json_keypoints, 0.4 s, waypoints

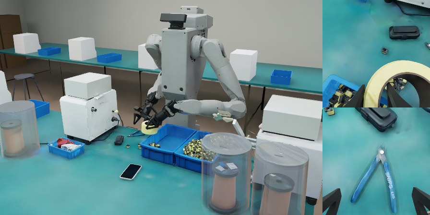R 256 -205 70, 61 -19 -77, -31 -95 0, 89. L 441 -21 166, 30 -70 -65, -92 -40 0, 28. Camera 1926 870 923, -83 -44 -34, -47 88 0
{"right": {"points": [182.3, -181.8, 161.7, 272.3, -153.0, 69.8, 238.9, -256.9, 69.3]}, "left": {"points": [404.7, 62.2, 243.7, 419.0, -30.9, 165.5, 463.2, -11.8, 165.7]}}

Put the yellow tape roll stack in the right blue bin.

{"right": {"points": [182.2, -182.0, 161.6, 272.3, -152.8, 69.7, 238.6, -257.5, 69.2]}, "left": {"points": [363.6, 102.5, 247.5, 389.3, 12.6, 171.7, 407.8, 20.3, 171.4]}}
